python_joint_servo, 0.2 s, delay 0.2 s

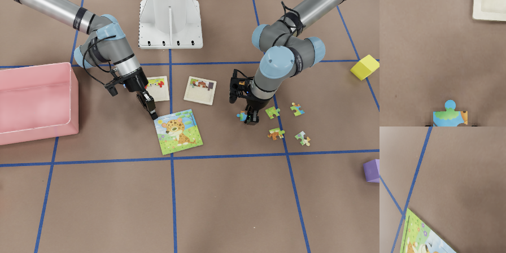R joints 16 -63 82 -34 68 133, 444 -69 18, 60 38 -71, -60 -37 -71, 0. L joints -36 -114 -91 -106 -114 37, 451 273 13, 0 0 -100, -98 19 0, 51. Camera 849 2 815, -41 6 -91, 6 100 4
right.servo_j([0.280, -1.100, 1.434, -0.601, 1.190, 2.329])
right.gripper.move(0.000)
left.servo_j([-0.628, -1.983, -1.589, -1.843, -1.988, 0.649])
left.gripper.move(0.051)

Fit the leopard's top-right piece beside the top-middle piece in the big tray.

left.servo_j([-0.627, -1.986, -1.587, -1.844, -1.987, 0.648])
left.gripper.move(0.048)
